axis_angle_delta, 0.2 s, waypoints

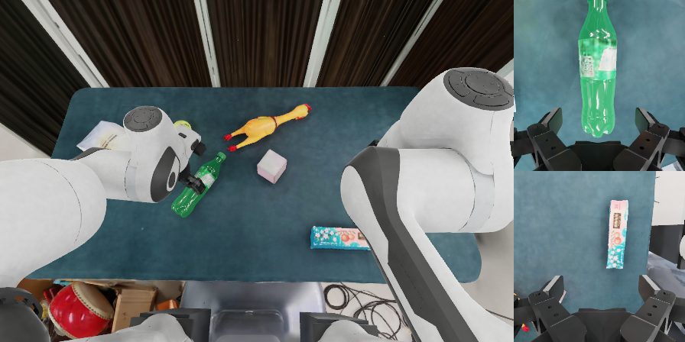R 336 -242 322, 2 -1 -100, -100 -3 -2, 85. L 416 206 125, 0 0 -100, -51 -86 0, 85. Camera 124 -15 877, 41 2 -91, 3 -100 -1

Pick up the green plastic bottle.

left position: 0.1 0.0 -2.8; rotation: 0.61 -0.73 0.32 0.1
